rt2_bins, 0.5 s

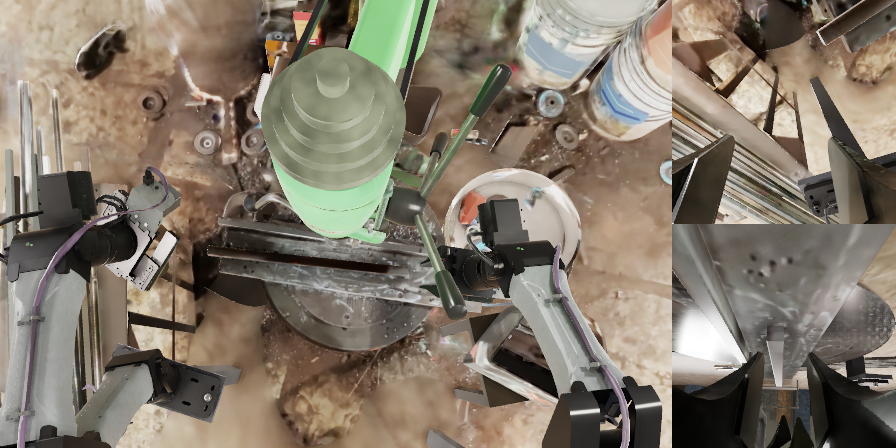R 312 -93 60, -3 32 -95, -98 -20 -3, 34. L 199 376 133, 38 -16 -91, -38 -92 0, 75. Camera 119 24 965, 25 8 -96, 29 -96 0

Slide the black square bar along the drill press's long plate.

0 128 128 128 127 129 128 155 128 128 128 128 128 128 32
